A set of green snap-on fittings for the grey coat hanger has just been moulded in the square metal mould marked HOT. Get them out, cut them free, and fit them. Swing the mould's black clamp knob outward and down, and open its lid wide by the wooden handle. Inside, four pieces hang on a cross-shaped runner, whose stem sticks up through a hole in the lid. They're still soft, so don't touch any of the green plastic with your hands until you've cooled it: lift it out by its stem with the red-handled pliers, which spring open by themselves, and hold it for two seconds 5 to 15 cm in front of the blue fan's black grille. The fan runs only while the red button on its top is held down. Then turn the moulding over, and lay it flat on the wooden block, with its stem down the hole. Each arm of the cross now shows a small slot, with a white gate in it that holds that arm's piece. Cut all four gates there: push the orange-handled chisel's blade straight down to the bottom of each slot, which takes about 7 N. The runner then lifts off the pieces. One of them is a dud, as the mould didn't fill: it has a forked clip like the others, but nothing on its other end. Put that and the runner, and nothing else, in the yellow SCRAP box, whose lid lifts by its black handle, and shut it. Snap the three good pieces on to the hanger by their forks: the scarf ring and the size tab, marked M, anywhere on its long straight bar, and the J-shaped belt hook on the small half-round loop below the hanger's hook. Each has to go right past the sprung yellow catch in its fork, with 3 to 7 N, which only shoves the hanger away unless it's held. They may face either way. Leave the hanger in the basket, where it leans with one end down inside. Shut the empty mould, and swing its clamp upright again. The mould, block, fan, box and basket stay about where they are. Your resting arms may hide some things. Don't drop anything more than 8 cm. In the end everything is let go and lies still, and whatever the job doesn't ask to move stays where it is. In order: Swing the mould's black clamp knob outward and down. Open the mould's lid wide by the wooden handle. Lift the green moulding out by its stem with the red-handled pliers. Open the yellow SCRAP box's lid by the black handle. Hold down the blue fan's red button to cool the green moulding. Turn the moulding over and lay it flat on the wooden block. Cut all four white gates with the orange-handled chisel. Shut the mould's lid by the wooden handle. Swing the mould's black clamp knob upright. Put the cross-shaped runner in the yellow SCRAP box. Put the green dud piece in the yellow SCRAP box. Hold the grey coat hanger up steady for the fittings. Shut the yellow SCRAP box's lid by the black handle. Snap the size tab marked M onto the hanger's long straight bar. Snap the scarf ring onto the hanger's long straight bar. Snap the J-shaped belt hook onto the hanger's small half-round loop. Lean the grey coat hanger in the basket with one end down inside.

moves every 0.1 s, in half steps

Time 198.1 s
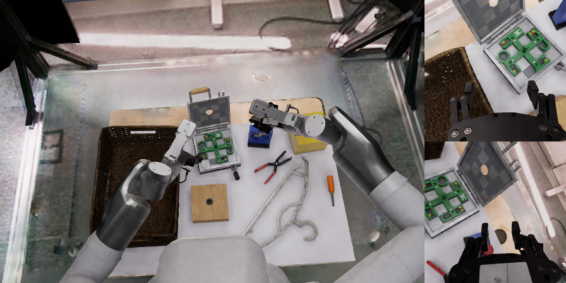C566 R526758387440562551535463586031e610709288 L475771365523573564590509457070e413747266

R540514480489520513500 L569514509498516504500
R536514483489520511500 L572518505496516504500
R533512487489520511500 L570518503496516504500e509476553
R529514491489520509500 L568518503496516502500e503472555
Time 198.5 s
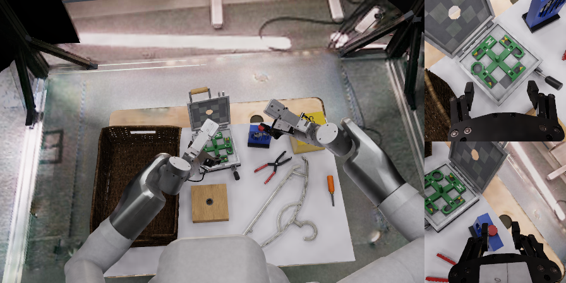C566 R535761385444562555551473582031e614709282 L490775366529576558584508447070e416745275

R527514493489522507500 L562522502498516504500
R523514492489520507500 L564524500496514502500
R520514496487520505500 L569526495496514500500
R518514500487522505500 L567528494498514500500e510474541
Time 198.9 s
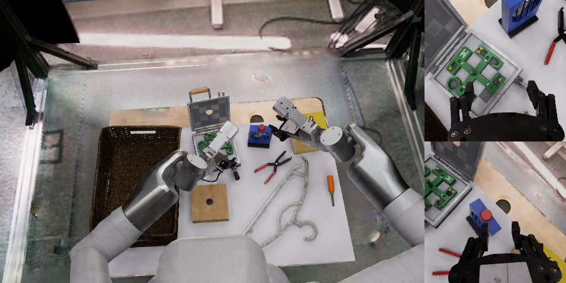C566 R541764384451565558563480575031e615710279 L501779366534577554579507440070e419742282

R514510501489522505500 L565530492498514500500e508472541
R510514501488520503500 L557532495500514500500
R508514503488520503500 L561534490498512498500
R506512505489520505500 L559534488498512498500
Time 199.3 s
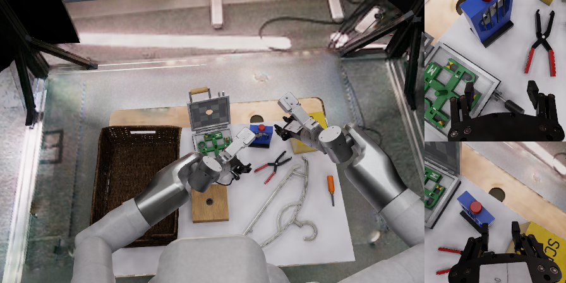C566 R547767385462570560576487563031e614712279 L516787363541577549573505432070e423738288

R510512505487522505500 L563534488498512498500e530488525
R510514505488522503500 L561536490498512498500e532486525
R507512507490520503500 L559534490498514498500
R505516507488520503500 L559534490498512498500
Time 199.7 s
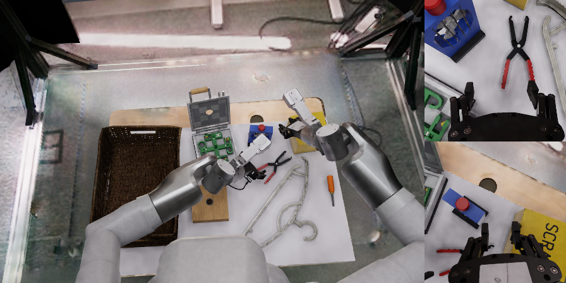C566 R551771386472576559586492550031e612715281 L529794361547577544566502425070e430737292

R505514509488520503500 L555532489498510498500
R501510506490516503500 L549528489498510498500
R500508504494514503500 L537522494498508498500
R505512507492518503500 L518510498
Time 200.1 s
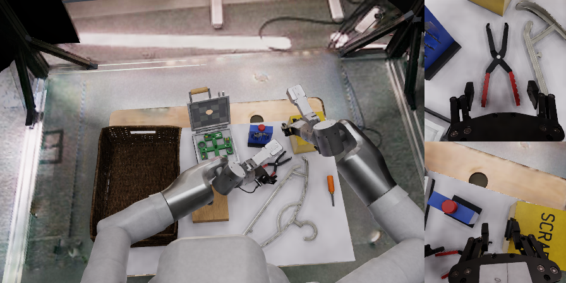C566 R554773387480580557592495539031e609718283 L537799359551576539562499421070e436736294

R507516507488522503500 L504502500
R505514509488520503500
R495506506494510503500
R496504504496508504500e499490512
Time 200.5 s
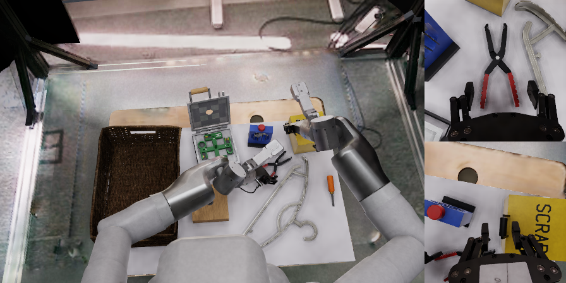C566 R557776388486583554596497528031e606721285 L538799359551576539562499421070e436736294

R500506504494510503500e499486514
R507506507494512501500
R505506509494514501500
R497508506494512503500
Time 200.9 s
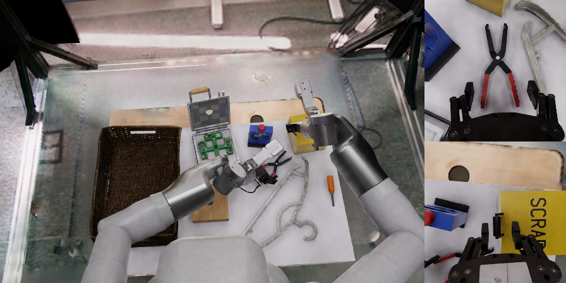C566 R560778389492586550598499518031e605720288 L538799359551576539562499421070e436736294

R493502505496508504500e497488514
R492500503e503484508
R498496504 Le499492508
R496498502 Le499492508
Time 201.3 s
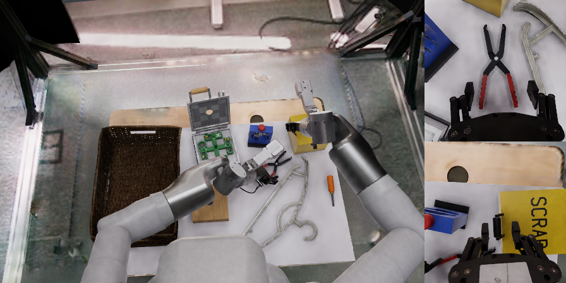C566 R560778389492587549599500516031e605719289 L538799359552576539561499421070e436735295

R494498501
R492498501
R492500501
R492500501
R492498501
R492498501
R492498501
R492498501
R492498501
R494500501
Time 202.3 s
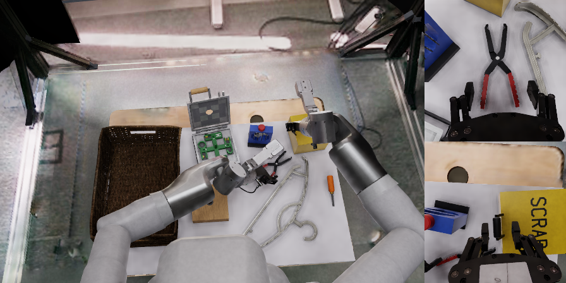C566 R559778389492587549599500516031e605719289 L538799359551576539561499421070e436735295

R494500501
hold
hold
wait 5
R498514500 L502514502
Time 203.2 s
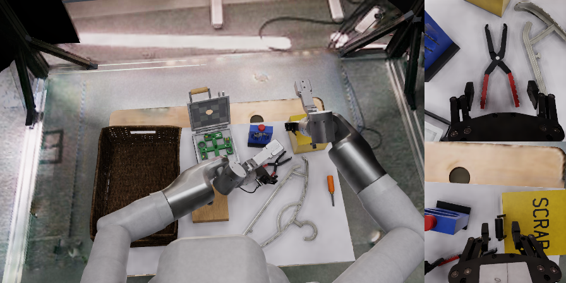C566 R559778390492587549599500516031e604719290 L538800359551576539562499421070e436735295

R498524500 L504526502500498500500
R498528496 L504528500
R498524496 L504524496500498502500
R498514498e504490502 L502514496
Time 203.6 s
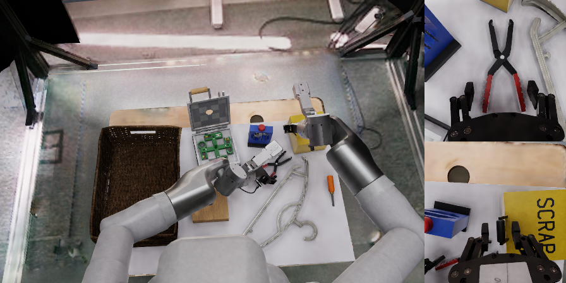C566 R558782390491587549599501516031e604720290 L538804360550577541563500422070e438736295

R500514498e506488503 L505512494
R506512501 L504512496
R506514501 L503516494
R504514500 L505516494
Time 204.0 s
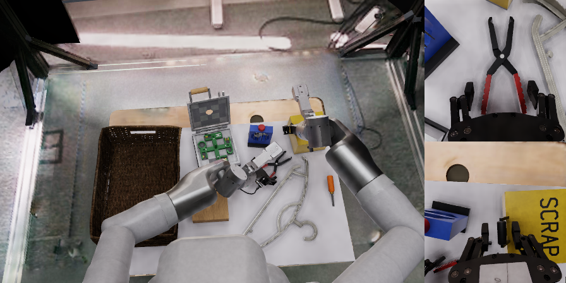C566 R558785390492587549599501516031e604719290 L538806360550576541563501423070e439736294

R502516498 L503514494
R500510498 L503508494
R500506498 L502504496
L504502496
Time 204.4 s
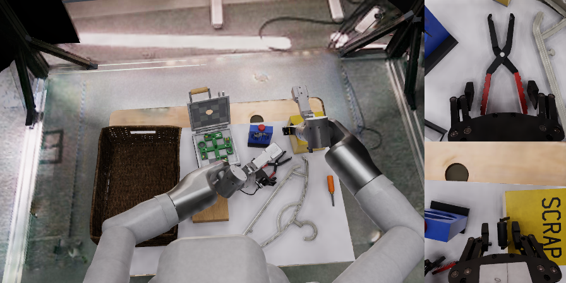C566 R558786390492587549599501516031e604719290 L538807360550577541563500423070e439736294

L504502496
L504500496
L502502496
L502502496
L502502496
L502502496
L502502496
L502500496
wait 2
R500500500500498500492 L502500498500500498492
R500500500500498500492 L502500498500500498492
R502498500500500500484 L500500500500500500484
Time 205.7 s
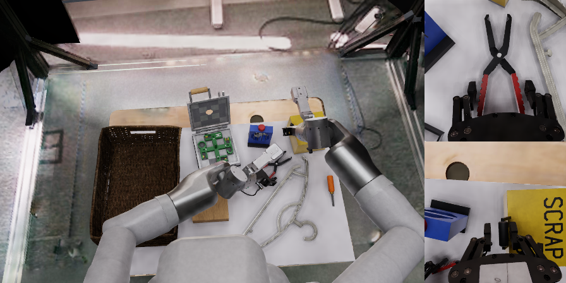C566 R558787390491587549599501517022e604719290 L538807360550576541563500422061e439737294

R504498500500500500485 L498500500500500500484
R504498500500500500487 L498500500500500500484
R502498500500500500491 L498500500500500500491
R502498500500500500492 L500500500500500500494
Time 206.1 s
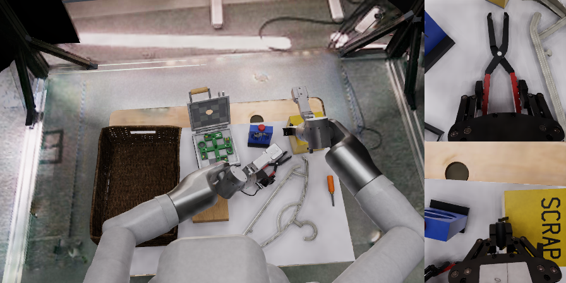C566 R558787390491587549599501517011e604719290 L538807359550576541563500422046e439737294

R502498500500500500495
R502498500500500500495
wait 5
R502490500 L496470502
R504482500500500504490 L492440501
R506480501 L495428506502498498500
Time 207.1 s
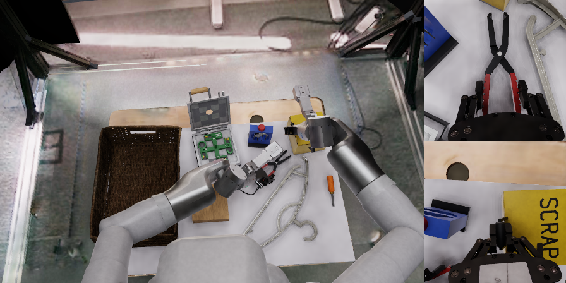C566 R558785389490587549599502517011e605718290 L537803359550577540563500422046e437736294

R508476503499500506490 L471444505502490498500
R510470503499500508490 L448458499500482498500
R510470503499500508490 L444470497500482500500
R514468503499500510490 L444478495500482498500
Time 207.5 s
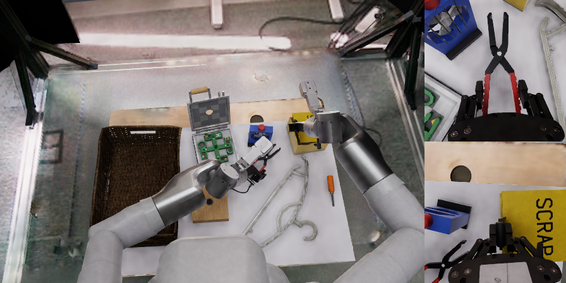C566 R561779390485587548598508517011e607716289 L528793359545576546572501430045e429738290

R518466506499502510490 L436480494500480498500
R518466506499502510490e517470496 L434488494498480500500
R523466506499500512490e518466496 L438486494500480498500
R531462507499500512490 L434484494500478498500
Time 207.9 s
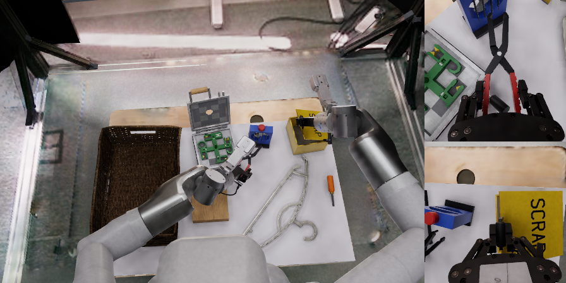C566 R564773390478586546597516517012e610711287 L514790358537576553581500442045e422742283

R531466507499502510490 L436486494500480498500
R535468509499502512490 L438486496500480498500
R539468510499502514490 L432484495500478500500
R541470510499502512490 L436486496500480500500
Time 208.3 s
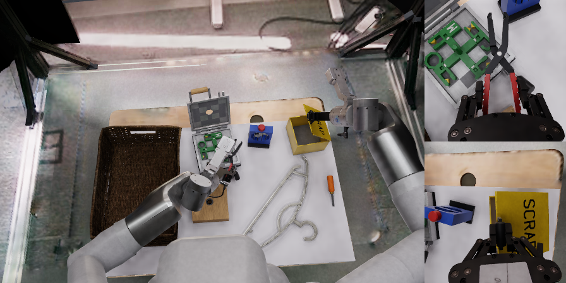C566 R570767391471584545596524517012e612707286 L502788357530576557588501453045e417745276

R545474510499502512490e510472497 L436486494500480498500
R549478511499502512490e510470499 L432484493500478498500
R549480511499502510490 L436486496500480498500e470498475
R553484513499502512490 L466492499500490498500e479494490
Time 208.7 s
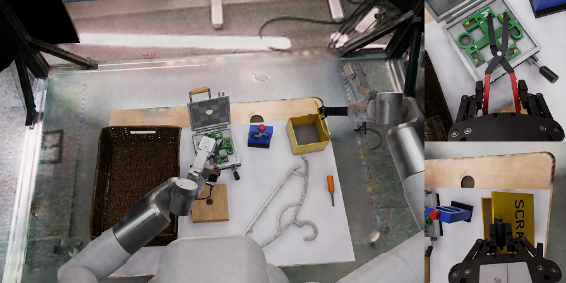C566 R580762393462582544593534516012e614703286 L489786356522576561594500467045e412745270

R559486514498500516490 L488496501
R541492510499502510490 L500496500
R535498511499502508490 L502496500
R531498511499500512490
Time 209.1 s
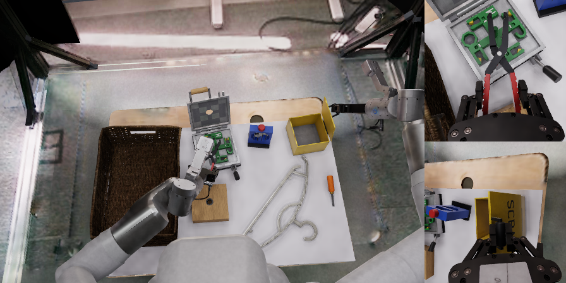C566 R587761394456579543590541516012e614701287 L488785356521576561595500467045e411745270

R535500511499502508490
R525500510501500508490e492484515
R519500510501500508490e492484517
R523502508
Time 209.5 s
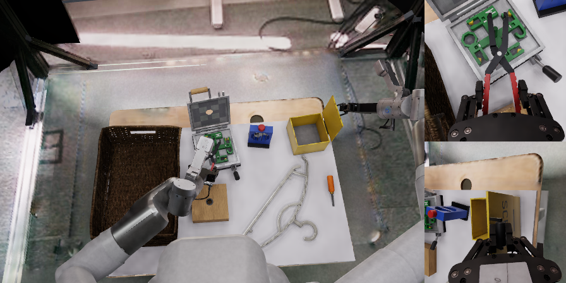C566 R594762395452577542587547515012e612699290 L488785356521576561595500467045e411745270

R515500508500500504490
R507498507
R507500507
R509502507502500504490 Le495494508
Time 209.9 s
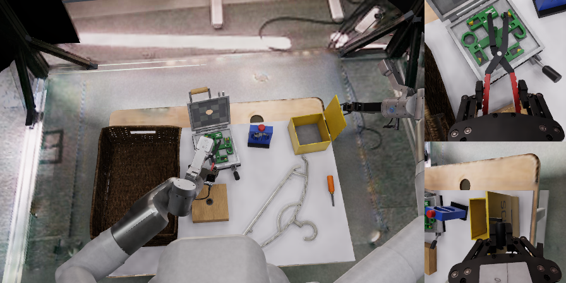C566 R597763395450576542586549514012e611698293 L488785356522576561595499468045e411745270

R511502507 Le495494508
R510502505 L496500502
R502500504
R500500504
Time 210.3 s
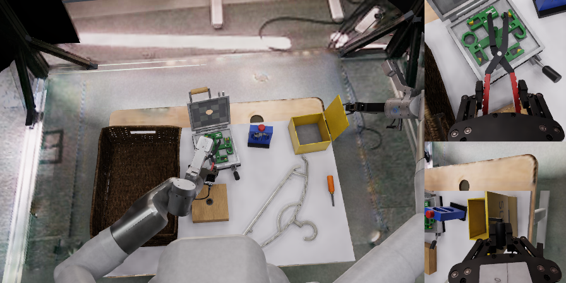C566 R599763396449575542585550514012e610698294 L488785356522576561595499468045e410744270

R498498504
R496498504
R496498504
R496498504
R496498504
R496498504
R496498504
R496498504
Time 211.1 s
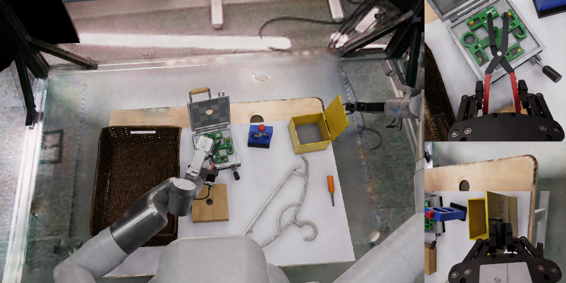C566 R599763396449575542585550514012e609698294 L488785356522576561595499467045e410744270

hold
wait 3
L498516502
L498530502
L494538499
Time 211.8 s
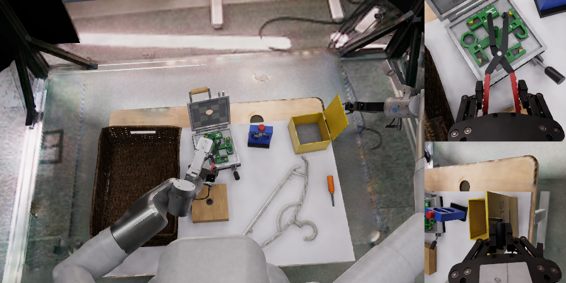C566 R599763396449575542585550515012e609698294 L488787357522575562594499467045e410744270

L494528497
L496524496
L498522498
L498522496
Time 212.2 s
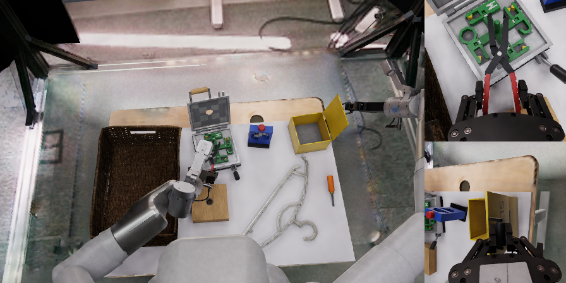C566 R598763396449575542585550515012e609699294 L487792357522576562594499467045e409744270

L498516496
L498516496
L498518498
L498520498
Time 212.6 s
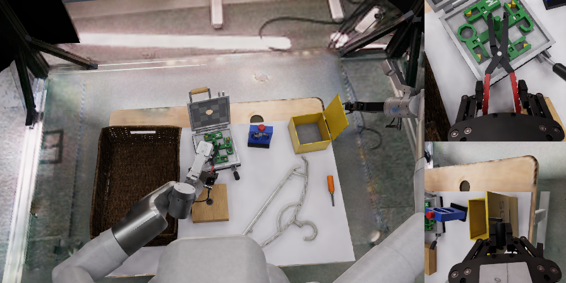C566 R598763396449575542585550515012e609699294 L487794357522576562594499467045e409744269

L498516498
L498510496
L500506496
L500504496
L500504498
L500504498
L500504498
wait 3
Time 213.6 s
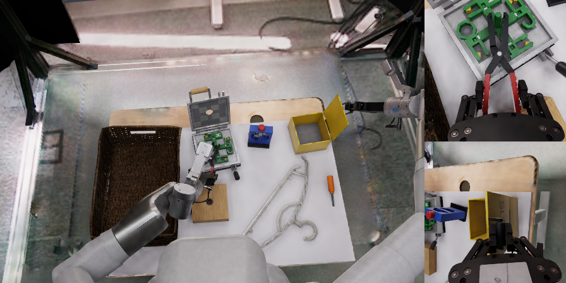C566 R598763396449575542585550515012e609699294 L487796357522576561595500467045e409744269

L500502498500500500475
L500500498502500502475
L500500500500500500482
L500500498500500500486
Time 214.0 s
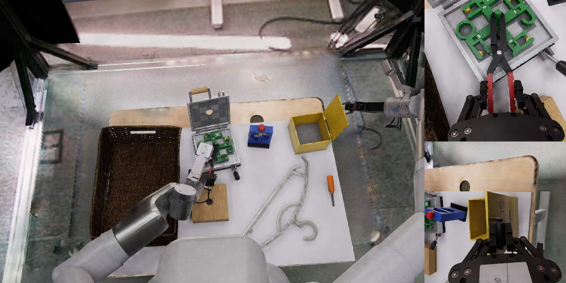C566 R598763396449575542585550515012e609699294 L487796356521576562595500467035e409745269

L500500500500500500486
L500500500500500500486
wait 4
L500488500
L500476500
L500464504
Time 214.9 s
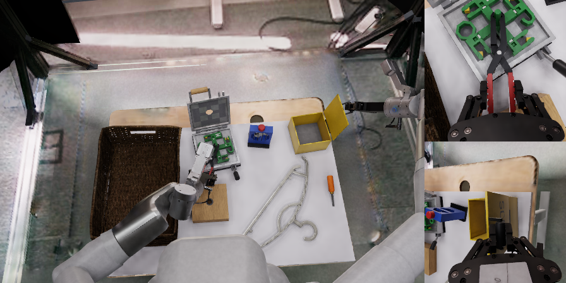C566 R598763396449575542585550515012e609699294 L487795355521576561594500467035e409745269

L499460506
L499448506
L499438506
L501454508
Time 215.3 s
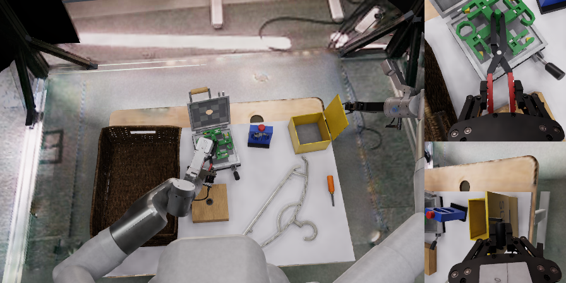C566 R598763396449575542585550515012e609699294 L487785356521576561595500467035e410744270

L501478506
L500494502
L500496502
L500496502
L500496502
L500496502
L500496502
L500496502
L500496502
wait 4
R500500500500500502518 L526496484496506502490
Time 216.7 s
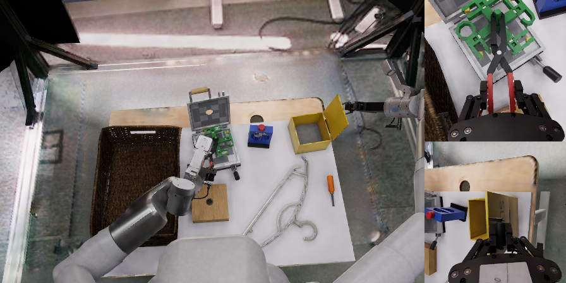C566 R598763396449575542585550515012e609699294 L487784356521576561594500467035e411744271

R500500500500500502518 L549490469492510503490
R502502500500500500514 L566486462492514503490
L566488462492514503490
R509488489 L564492466492514503490
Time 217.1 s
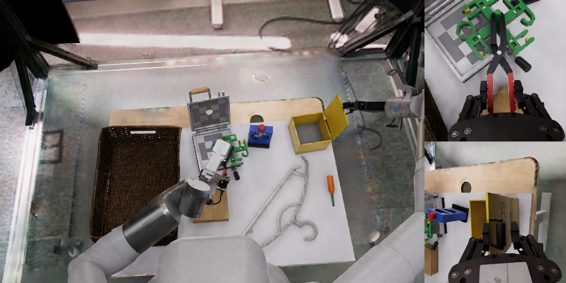C566 R599763397448574543585551515028e609699294 L498782349523580555592501460035e417746273

R520474480 L563494470490516503490e530488541
R500462476503492494500 L563500476489516505490e525478553
R470460475507486491500 L558500486493516507490
R441464482511482489500 L550502487493512505490
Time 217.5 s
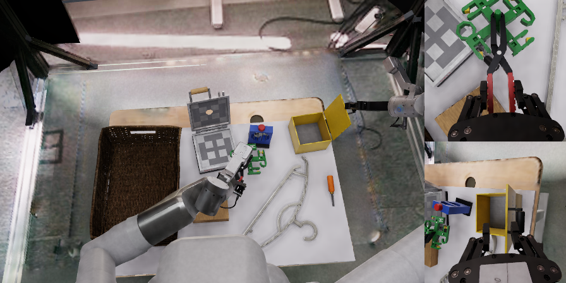C566 R596755393449575543586546522028e614695288 L511781344527585545586500449035e425744282

R433474485511482489500 L543504488492510503490
R427482487511480489500 L539504490492510503490e513466550
R457492490507486493500 L523502494496506504490e495460550
R457496490507488493500 L501500506502504504490
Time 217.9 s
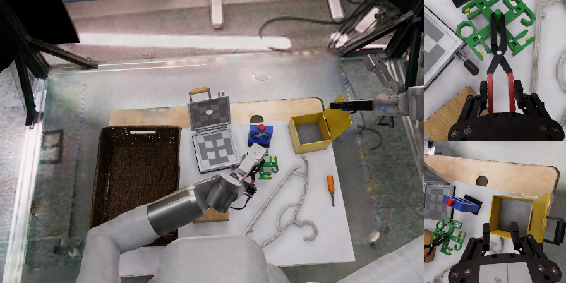C566 R585751391449575543586539534028e616694285 L518781341528587540583499444035e428739289

R445496489509484489500 L493504505
R425494487509480491500e502490496 L496506500e484474523
R427506487511480489500 L496504500e481466528
R429514487511480487500 L493502505
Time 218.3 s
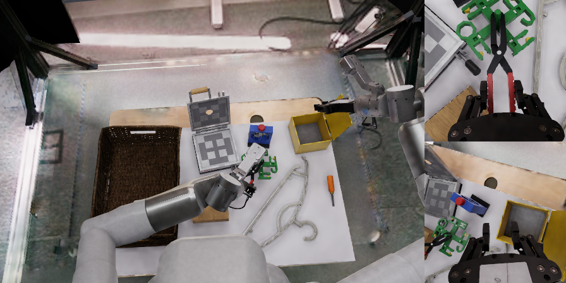C566 R571750390449575543583529548028e617694284 L518781342528587540583499444035e425735293

R429520485509480487500 L496502502
R429530485509480489500 L498504498e492480517
R429538487509480489500 Le490474521
R431544485509482489500 L496502504
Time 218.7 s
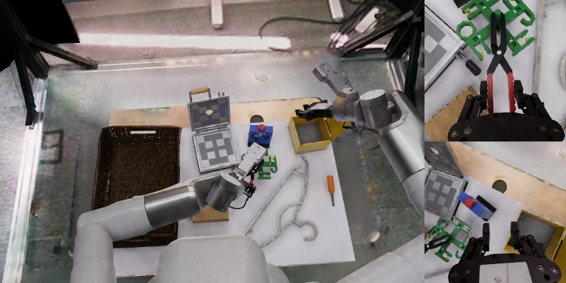C566 R558754389450575543578517560028e616695286 L518781342528587540583499444035e424732296

R457528488505488494500
R459534486503488494500
R451542491507488491500 Le495480514
R437548486507484491500 Le492476517
